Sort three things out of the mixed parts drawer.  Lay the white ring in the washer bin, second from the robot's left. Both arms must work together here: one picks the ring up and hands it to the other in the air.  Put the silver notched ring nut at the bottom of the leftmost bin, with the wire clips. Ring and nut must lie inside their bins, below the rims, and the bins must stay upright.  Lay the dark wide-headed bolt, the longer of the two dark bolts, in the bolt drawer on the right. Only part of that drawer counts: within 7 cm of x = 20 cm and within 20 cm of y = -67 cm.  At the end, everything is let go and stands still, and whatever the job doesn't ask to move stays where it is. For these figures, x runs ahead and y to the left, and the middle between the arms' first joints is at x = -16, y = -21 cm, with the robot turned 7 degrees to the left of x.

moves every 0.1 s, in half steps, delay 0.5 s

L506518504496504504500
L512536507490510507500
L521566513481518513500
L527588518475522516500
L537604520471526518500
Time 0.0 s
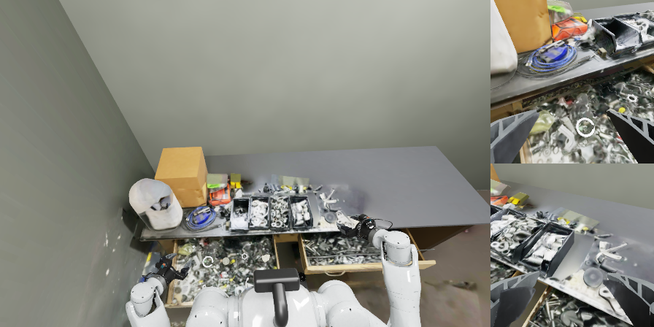C549 R615742366466559573590499543080e625733248 L418771334531558576592500462079e444745222

L539610522469528520500
L539612522469530520500
L539612522469530520500
L537606522471528518500
L535598522473526518500
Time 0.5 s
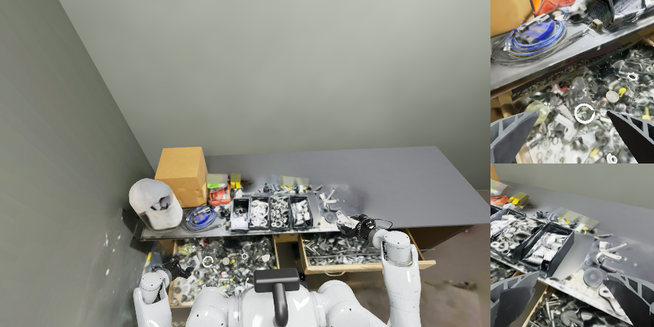C549 R615742366466559573590499543080e625733248 L422785336533571562586504450079e436744226

L523572515479518515500
L517548511485512509500
L508524506494506504500
L504508502
hold
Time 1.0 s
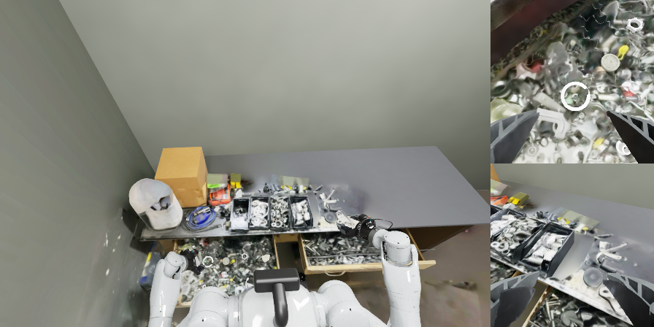C549 R615742366466559573590499543080e625733248 L431815342528591529569502428079e420742243

hold
L504518504
L507534508
L513550511
L513556513
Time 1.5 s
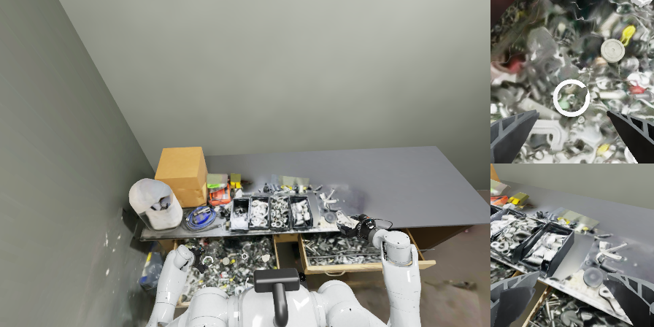C549 R615742366466559573590499543080e625733248 L433821344526594523565500424079e417744252

L513548509
L510536507
L508524506
L506520506
L504512504
L502508502
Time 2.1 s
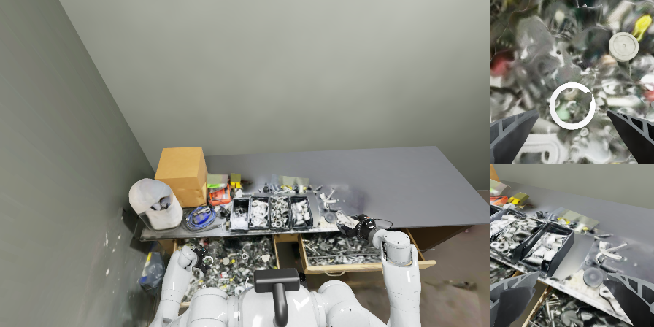C549 R615742366466559573590499543080e625733248 L436832346526594522565500424079e420747255

L502504500500500500460
L502504500500500500460
L500504498498500500460
L500504498498500500460
L500504498500500500460
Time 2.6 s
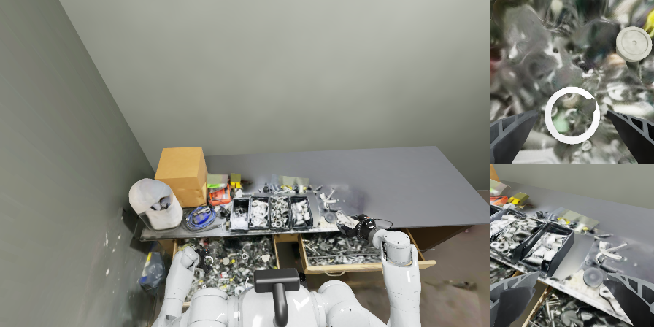C549 R615742366466559573590499543080e625733248 L437835347526594523565500424079e422750257

L500504496500500500460
L500504496
L500504496
L500504496
L500504496
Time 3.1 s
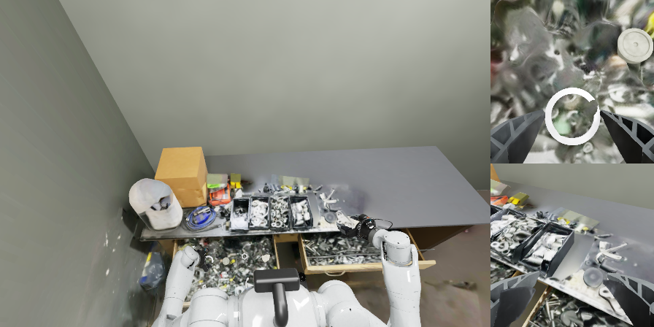C549 R615742366466559573590499543080e625733248 L437835348526594523565500424063e422750257

L500504496
L500504496
L500504496
L500502496
L500502496
L500504496
L500504496
L500504496
L500502496
R478502507502498498500 L501482492
R457504511502496496500 L501462488
R419506521504492496500 L508422495498508496490
R392506529508490495500 L514394499499514490490
R370506532508486495500e508504531 L516374503501518488490
R366506532508486493500e517496543 L518370501499520486490
R366510530509482489500 L520368503499520486490
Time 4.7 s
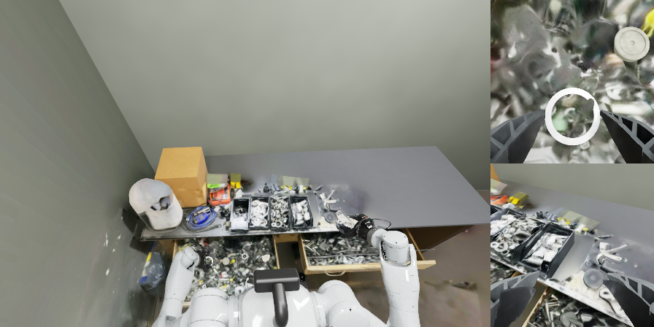C549 R611742367466559573590497544080e625734249 L437833346526594522565500424063e420748256

R362508529511480489500 L520368505499520486490
R362504525517474483500 L525368510499520486490e450430533
R361504519521468479500e535456580 L529370514501520486490e449422541
R363506511530458472491e543430585 L544386527499522486490
R368510504534450462491 L566398536497524484490
